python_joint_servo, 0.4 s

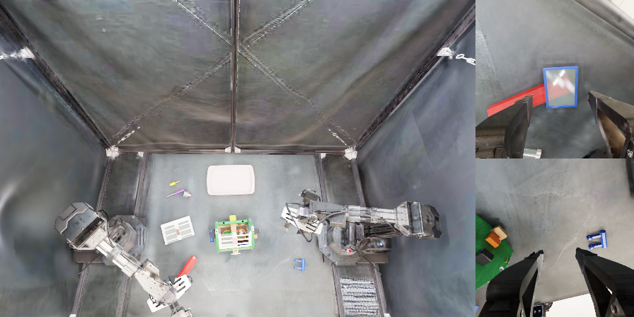R joints -9 -26 41 5 69 104, 17 -238 149, -8 9 -99, -44 -90 -5, 35. L joints -38 1 30 0 57 16, -201 216 78, -3 -2 -100, -56 83 0, 61. Camera -208 8 1243, 44 -2 -90, 0 -100 3
right.servo_j([-0.163, -0.456, 0.722, 0.096, 1.206, 1.819])
right.gripper.move(0.035)
left.servo_j([-0.663, 0.025, 0.525, -0.003, 0.986, 0.286])
left.gripper.move(0.061)

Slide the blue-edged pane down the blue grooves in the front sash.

right.servo_j([-0.137, -0.449, 0.613, 0.034, 1.345, 1.587])
left.servo_j([-0.666, 0.048, 0.542, 0.005, 0.981, 0.284])
left.gripper.move(0.062)
